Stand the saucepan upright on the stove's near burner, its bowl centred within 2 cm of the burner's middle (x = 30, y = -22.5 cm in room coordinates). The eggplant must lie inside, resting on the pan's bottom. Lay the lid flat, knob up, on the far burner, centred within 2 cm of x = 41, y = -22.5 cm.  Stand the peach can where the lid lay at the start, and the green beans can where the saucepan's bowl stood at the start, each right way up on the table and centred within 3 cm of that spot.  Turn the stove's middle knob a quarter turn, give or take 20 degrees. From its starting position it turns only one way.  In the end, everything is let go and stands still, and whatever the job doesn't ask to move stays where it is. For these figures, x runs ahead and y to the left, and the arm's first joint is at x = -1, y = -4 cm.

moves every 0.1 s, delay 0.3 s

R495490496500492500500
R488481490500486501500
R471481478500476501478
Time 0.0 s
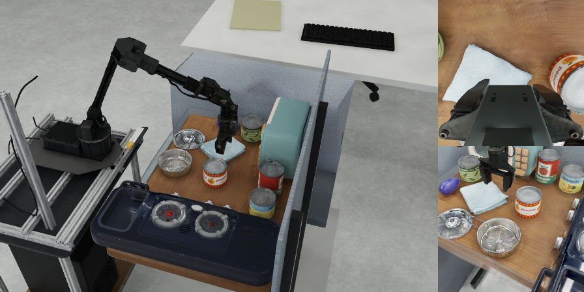C542 R504731506501600502531498595050

R455483469500468500478
R447492461499466500488
R447498460499465499500
R458509468499468499500
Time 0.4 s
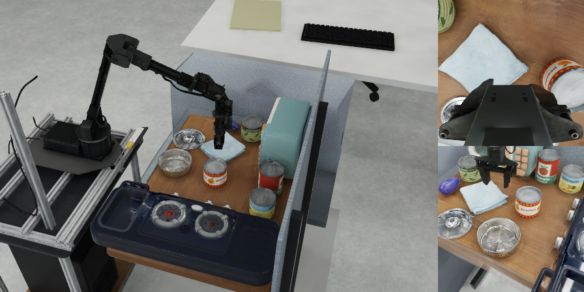C542 R494726502499600502490498599030

R467517473499471499500
R480520484500481500500
R488519491500491500500
R494512495500497500500
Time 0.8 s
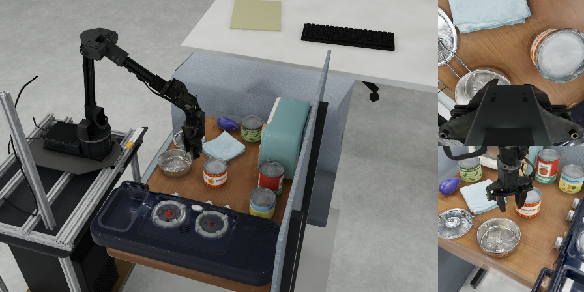C542 R479729490500600500438500578029

R495505496
R497502496
R497502496
R496503496501503501500
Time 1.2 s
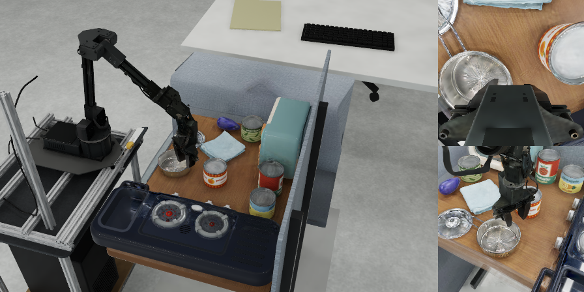C542 R477732489502600499430502572029

R497502496
R498502497
R498502499
hold
hold
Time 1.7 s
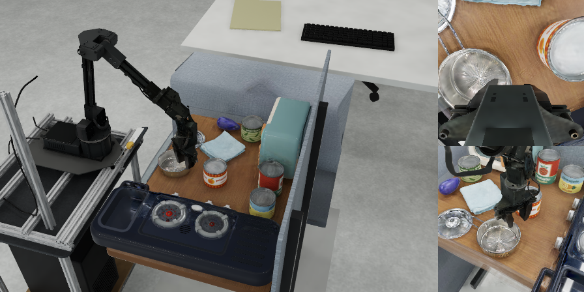C542 R477732488502600499431502573029

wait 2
R500505500
R500511500
R499515500
R499515501
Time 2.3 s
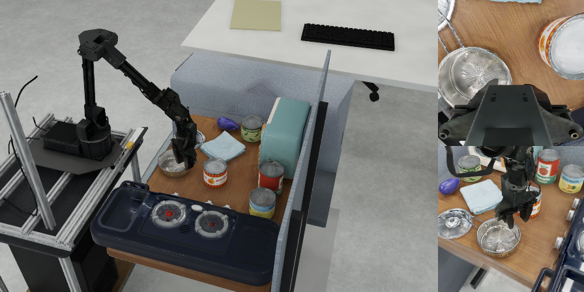C542 R476733488502600499432502573029

R499512500
R499509501
R499505500500500501471
R499502500500500501471
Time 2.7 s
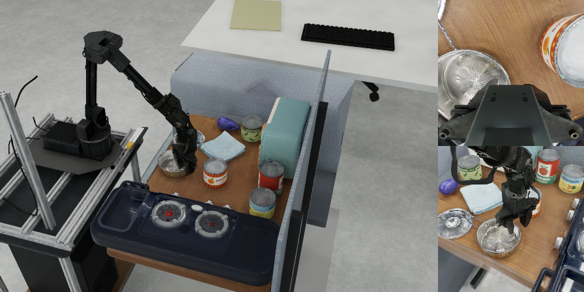C542 R476739488502600499432502573029

R500500501500500500486
R501500501500500500493
R500500501500500500493
R500500501500500500493
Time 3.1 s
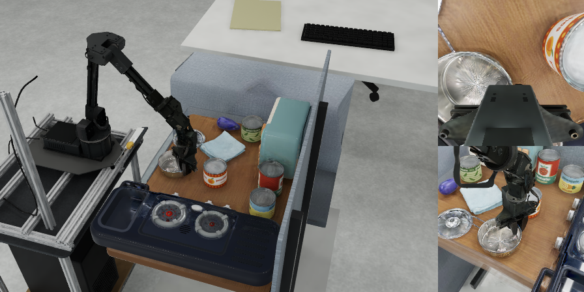C542 R476740488501600499432501573008

R501492500
R502483499
R502481499
R501482500
R503487499
R502493499
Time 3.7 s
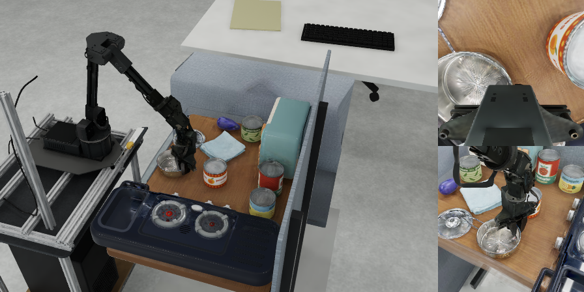C542 R475738488499600500432499573008

R501495500
R500495500
R501496499
R500496500
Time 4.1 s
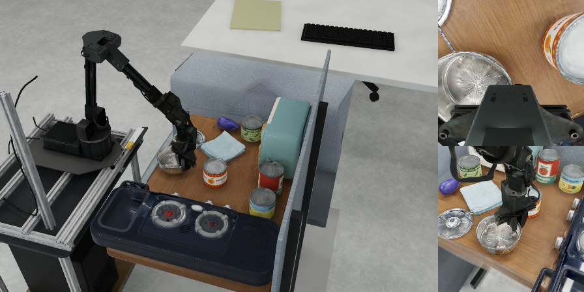C542 R476736488500600500432500573008

R501497500
R501498500
hold
hold
hold
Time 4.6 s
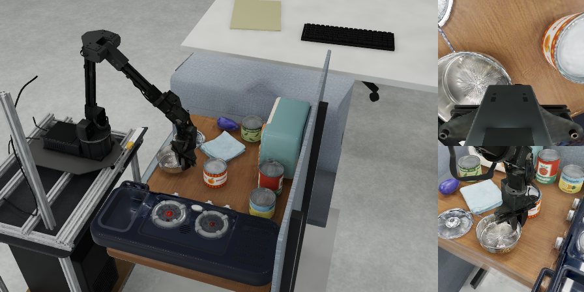C542 R476735488500600500432500573008

hold
R500491496500497500494
R500484491500495500493
R501482471500491499494
R501484453500488499494
R500486438500489500494
R499488432500489500493
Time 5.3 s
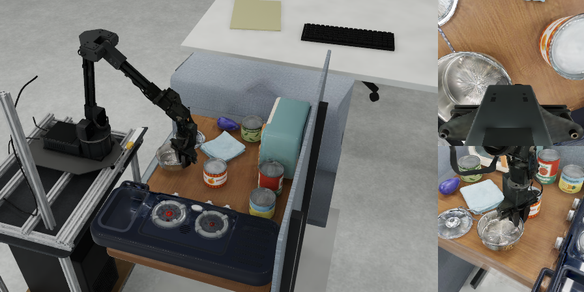C542 R476730484499600500424500565008

R497493434500489501494
R497495439500489501494
R498500448501489501494
R498504454501490501494
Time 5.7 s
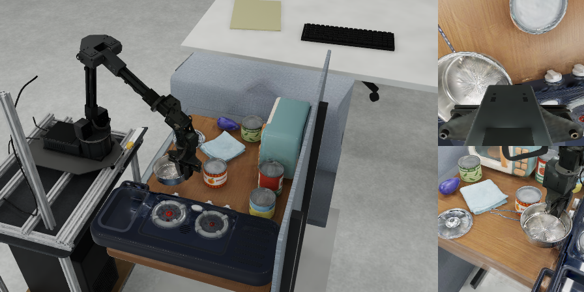C542 R479722461501600498411502546008

R498513466501493501494
R500518474501496501494
R500520486
R500519493
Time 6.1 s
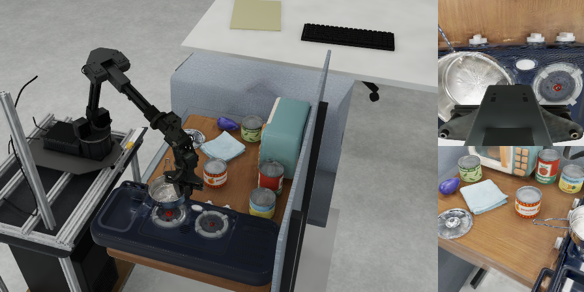C542 R479721443501600497405502530008

R500512497
R500506498
R500503498
R500503497
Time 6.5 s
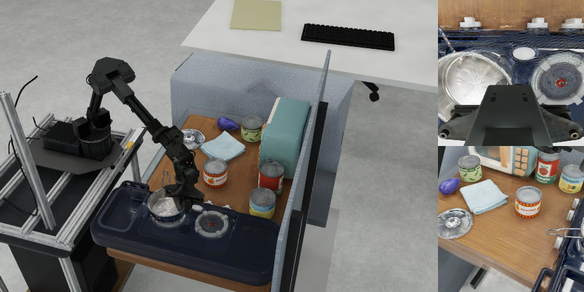C542 R479727440498600500404499529008

R501503498
R501503499
R500502498
R501501499
R500502499
hold
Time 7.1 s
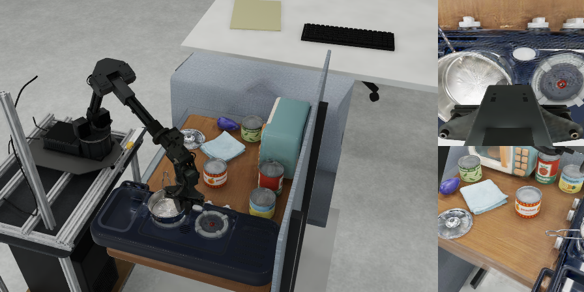C542 R479727440499600499404499529008

hold
R500501499500500500520
R500501500500500500520
R500501500500500500515
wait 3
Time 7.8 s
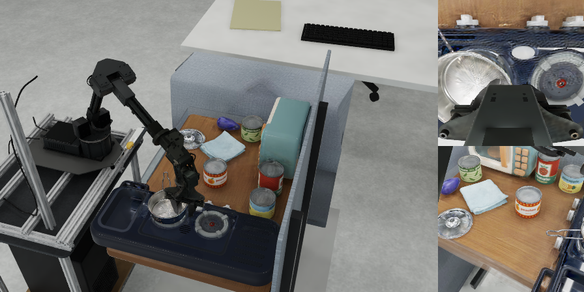C542 R479728439499600499404500529026

hold
R499485501
R499472501
R506472519
R513475535
R521486552501498500500
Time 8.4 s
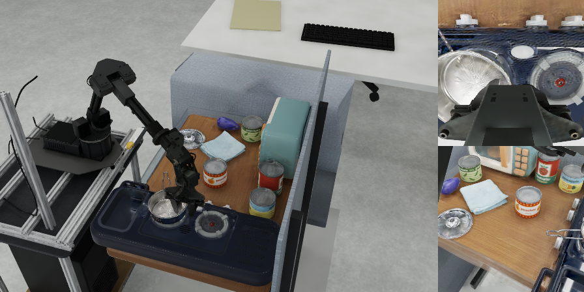C542 R479725439499600500404499529026

R531496569501494501500
R533501576501492501500
R532502576500491500500
R533502576499490500500
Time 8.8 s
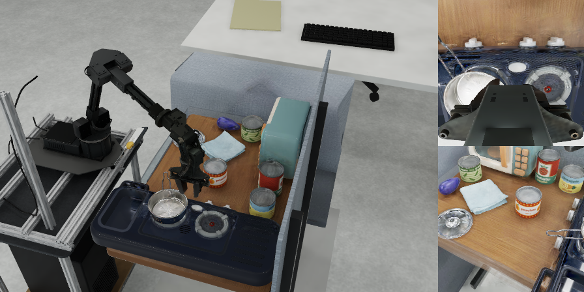C542 R485718454500600499405500531026

R533504576500489500500
R532504577500489500500
R529505577500490500500
R529505578500489501500
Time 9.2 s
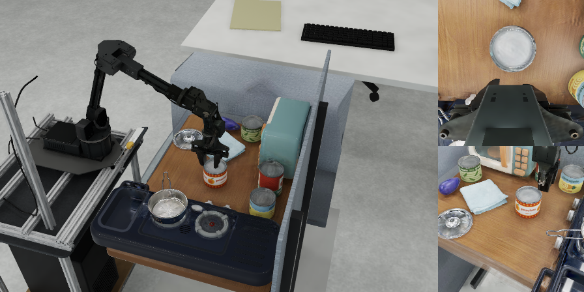C542 R497719481500600500403500523026

R528505578500489501500
R525506573500490501500
R521507570499491502500
R516512557499493503500
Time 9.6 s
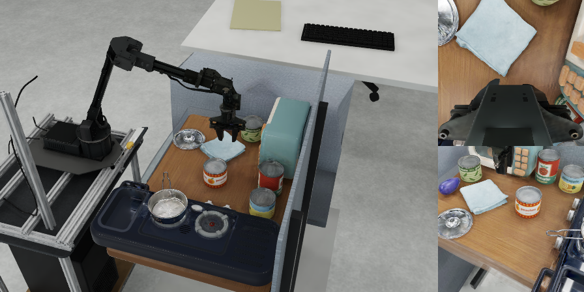C542 R510720507503600500401503514026

R512515547499493502500
R506518528499496503500
R502519516499498503500
R499512507
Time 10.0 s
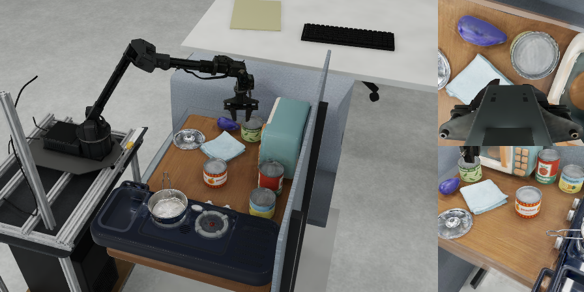C542 R518722528504600501400504505026

R499504503
R499501503
R499500503
R498500503
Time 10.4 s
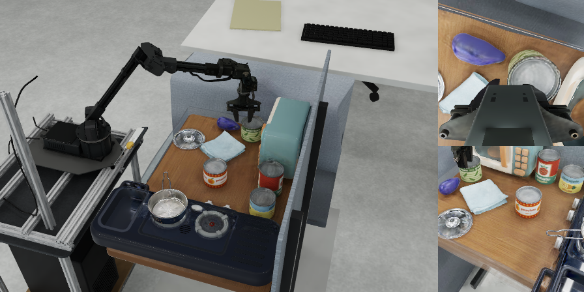C542 R519727531501600501400501503026

R498500503
R499500503
hold
hold
hold
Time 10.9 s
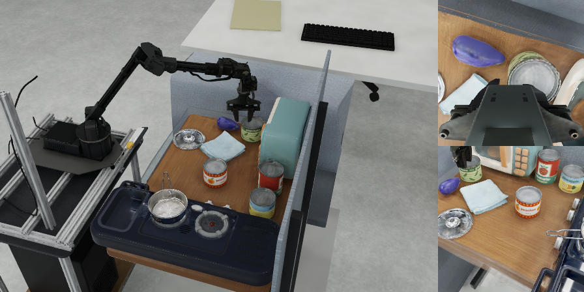C542 R519727532501600501400501503026

hold
R499507498
R497515497
R498516497
R498514499
R500508498500500500474
R500504499500500500474
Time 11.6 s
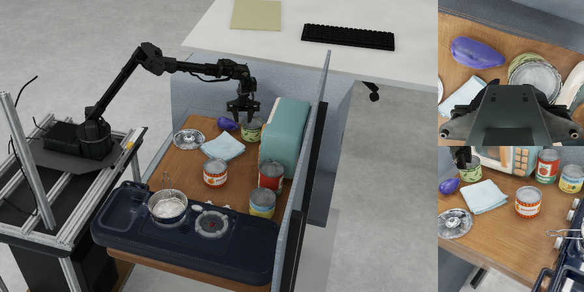C542 R518730532501600500400501503026

R500502499500500500488
R500502499500500500495
R500502499500500500495
R501501499500500499495
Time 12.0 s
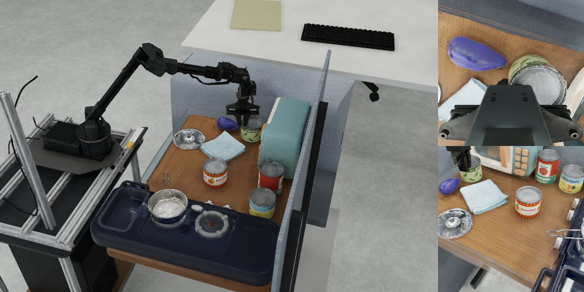C542 R518731532501600500400501503006

R501492499
R501482500
R501480499
R500481499
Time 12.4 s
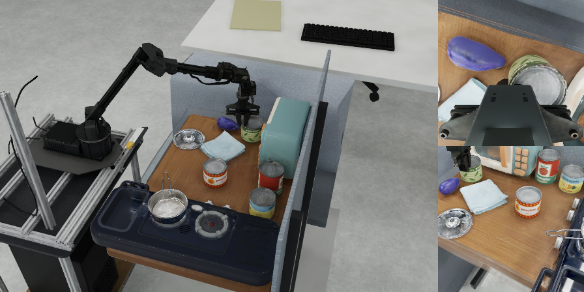C542 R518731532502600500400502503006

R500487499
R500491499
R500493499
R500495499
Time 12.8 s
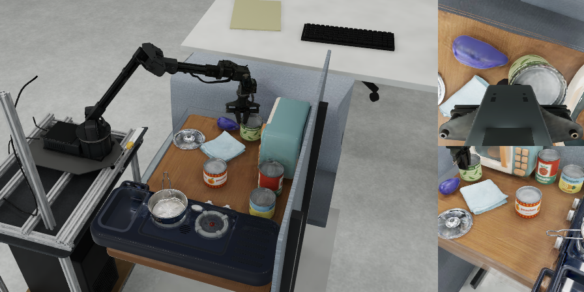C542 R518729532500600500400500503006

R500495499
R500496500
R500497500
hold
hold
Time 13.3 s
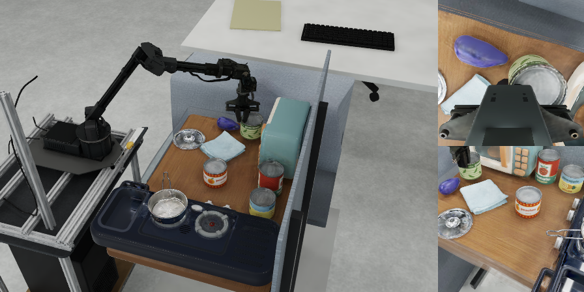C542 R518728532500600500400500503006

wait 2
R497494492
R495487484
R477487473
R460490464
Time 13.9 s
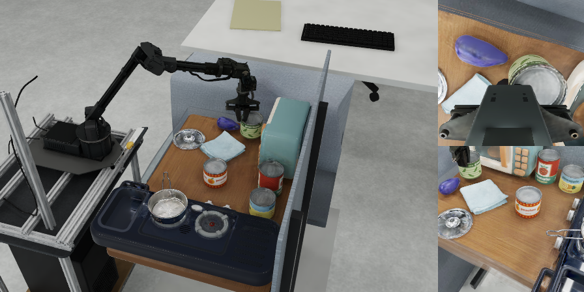C542 R518726532500600500400500503006

R448495461
R443497462500502498495
R440500465
R439502465
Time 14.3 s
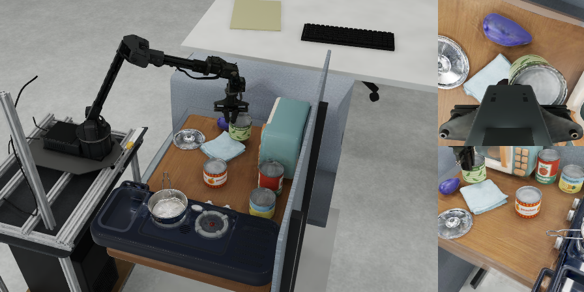C542 R504723522499600500400499502006

R443502466500502497495
R448503468500503498495
R455504471500503498495
R461506475500503498495
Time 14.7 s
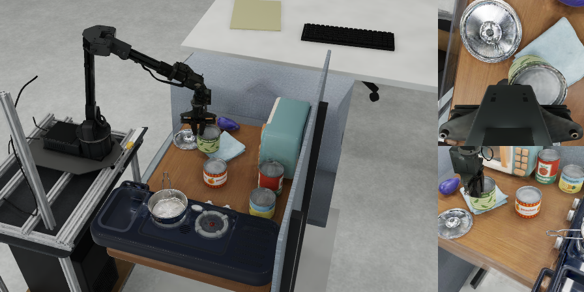C542 R480724509498600500400498501006

R470511479500503498495
R478515483500503498495
R487516489
R493516493
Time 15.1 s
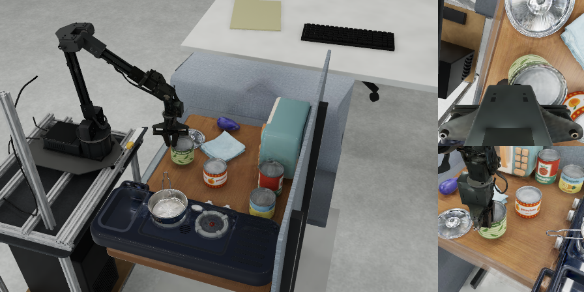C542 R464727500499600500400499501006

R498511496
R498506499
R499504500
R499504500
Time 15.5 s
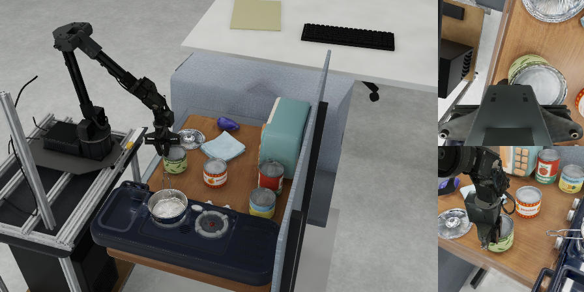C542 R461731497501600499400501503006

R499503500
R499503500
R499502499
hold
hold
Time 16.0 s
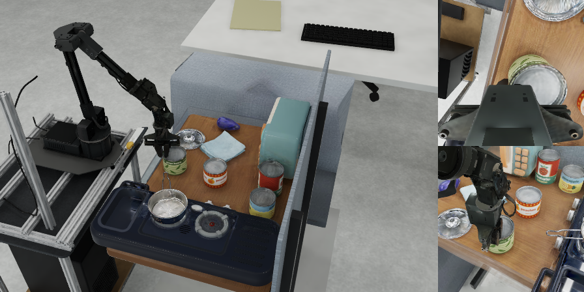C542 R461731497501600499400501503006

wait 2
R500501500500499500521
R500500500500500500521
R500500501500500501515
hold
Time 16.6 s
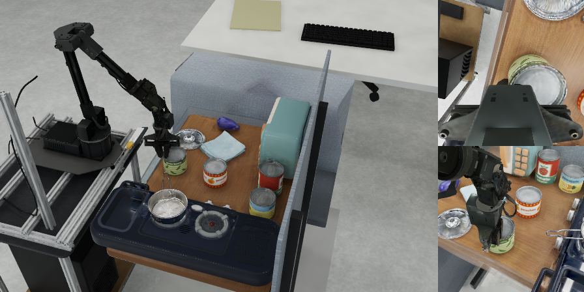C542 R461732496502600499400502503010

hold
hold
hold
R501488501
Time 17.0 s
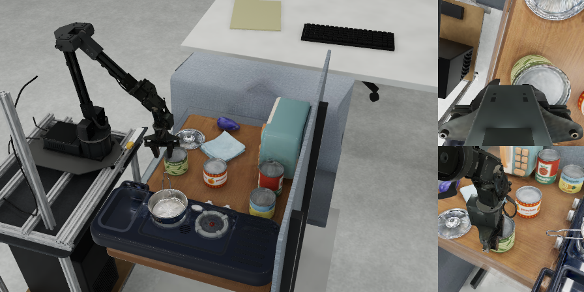C542 R461732496501600499400501503025

R503477501
R508476514500496500511
R517477526499492497511
R523495544500484498506
R529511555500478499500
R527519555500476500500
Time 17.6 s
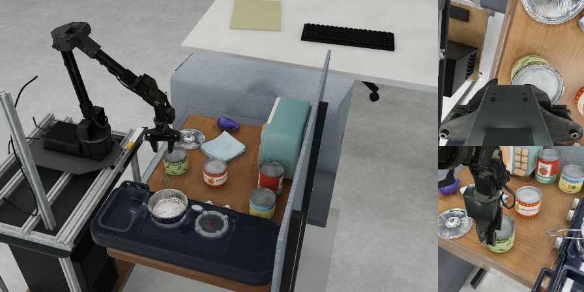C542 R463726500499600500400499501035

R524522552500475500500
R518521542499476501500
R514520533499479500500
R508517520500485500500
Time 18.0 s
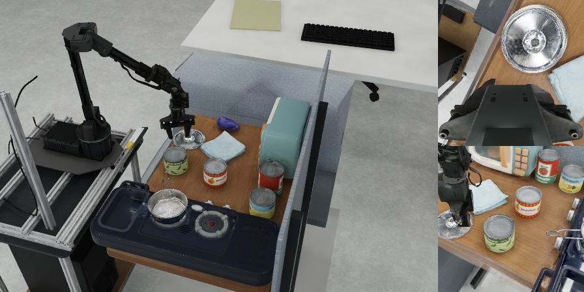C542 R473730519500600501403500474036

R504515511500491500500
R503507505500496499500
R502502503
R502499502
